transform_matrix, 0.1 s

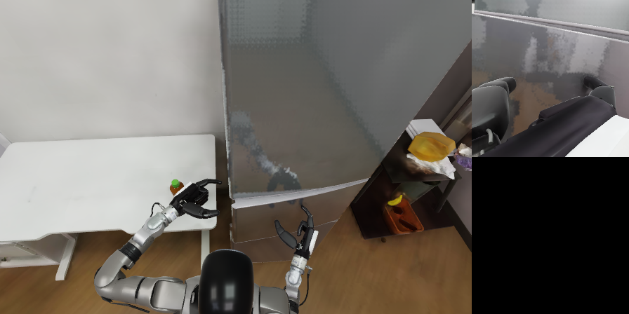R 321 -236 198, 83 52 22, 47 -85 23, 101, tips -2 50 197, 2 171 199, -6 101 122, -28 105 122, -47 110 119. L 316 52 333, 2 -99 15, 100 3 6, 101, tips 19 48 197, 23 168 201, 23 99 124, 44 101 121, 65 103 122. Camera -104 -36 1087, 62 3 -78, 6 -100 1
right matrix: -0.311 0.469 0.827 0.321 0.090 -0.851 0.517 -0.236 0.946 0.235 0.223 0.198; gripper: 0.101; thumb: -0.002 0.050 0.197; index: 0.002 0.171 0.199; middle: -0.006 0.101 0.122; ring: -0.028 0.105 0.122; little: -0.047 0.110 0.119
left matrix: 0.066 0.998 0.019 0.316 -0.147 0.029 -0.989 0.052 -0.987 0.062 0.148 0.333; gripper: 0.101; thumb: 0.019 0.048 0.197; index: 0.023 0.168 0.201; middle: 0.023 0.099 0.124; ring: 0.044 0.101 0.121; little: 0.065 0.103 0.122

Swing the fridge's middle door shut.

right matrix: -0.335 0.508 0.793 0.339 0.071 -0.826 0.559 -0.215 0.939 0.244 0.241 0.202
left matrix: 0.013 0.995 0.103 0.348 -0.164 0.103 -0.981 0.060 -0.986 -0.004 0.165 0.340
